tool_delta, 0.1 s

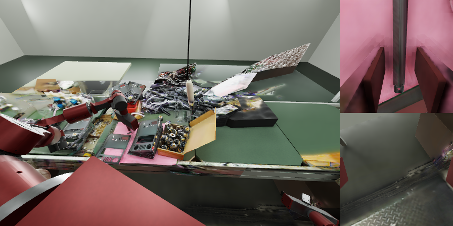R 637 788 256, 31 71 63, 89 2 -46, 92. L -249 685 627, 6 99 8, 78 0 -63, 27. Base. Head 28 40. Camera 704, 1 65 76, 100 -1 0

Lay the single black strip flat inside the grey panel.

R500500500500500500500 L500499501500499501473 B500500500
